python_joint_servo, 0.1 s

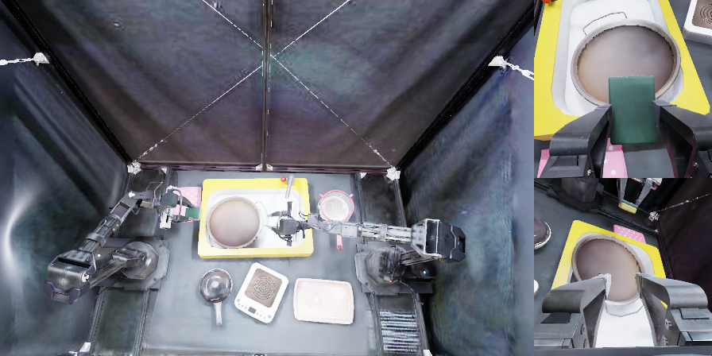R joints -16 -12 37 63 1 -92, 116 -22 211, 22 86 -46, 90 0 43, 26. L joints 80 -31 59 -62 64 113, 157 263 163, 2 -82 -57, -100 2 -7, 34. Camera -226 2 1241, 45 -1 -90, 2 -100 2
right.servo_j([-0.279, -0.211, 0.653, 1.093, 0.020, -1.598])
right.gripper.move(0.026)
left.servo_j([1.395, -0.546, 1.037, -1.087, 1.120, 1.964])
left.gripper.move(0.034)

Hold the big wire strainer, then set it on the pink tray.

right.servo_j([-0.360, -0.085, 0.433, 0.811, 0.383, -1.774])
left.servo_j([1.097, -0.604, 1.015, -1.005, 0.829, 1.633])
left.gripper.move(0.000)
